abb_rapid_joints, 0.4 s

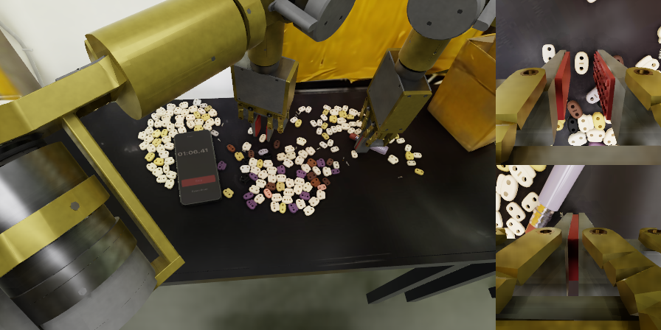R joints -33 110 -147 40 36 -89 -39, 558 -115 28, 2 1 -100, -100 0 -2, 0. L joints -149 -114 147 -31 -34 79 -23, 599 77 30, 13 -6 -99, -44 -90 0, 19. Camera 207 141 559, 51 -5 -86, -5 -100 2
T_ROB_R: MoveAbsJ [-32.9,110.2,-147.3,39.8,36.4,-88.8,-39.5], vmax, fine, tool0;
T_ROB_R: g_MoveTo 0.0;
T_ROB_L: MoveAbsJ [-149.5,-114.4,146.5,-30.6,-33.9,78.5,-23.1], vmax, fine, tool0;
T_ROB_L: g_MoveTo 18.6;

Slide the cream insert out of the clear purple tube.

T_ROB_R: MoveAbsJ [-33.2,110.4,-147.6,39.6,36.3,-88.7,-39.3], vmax, fine, tool0;
T_ROB_L: MoveAbsJ [-149.9,-114.4,148.5,-29.7,-36.0,77.4,-23.1], vmax, fine, tool0;
T_ROB_L: g_MoveTo 21.1;
